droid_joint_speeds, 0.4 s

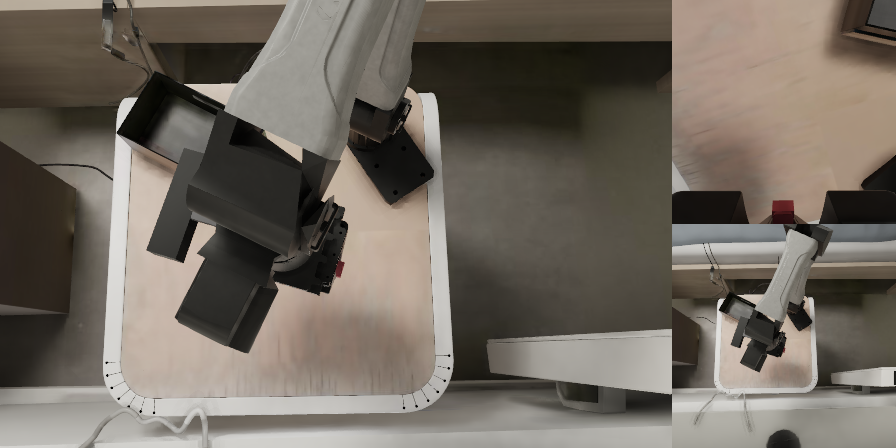R joints 30 73 54 -71 0 81, 140 133 98, 0 0 -100, -77 -64 1, 13. Camera 184 200 671, -12 -17 -98, -83 55 1

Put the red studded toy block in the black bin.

[-0.78, 0.01, 0.02, -0.01, -0.01, -0.62, 0.89]
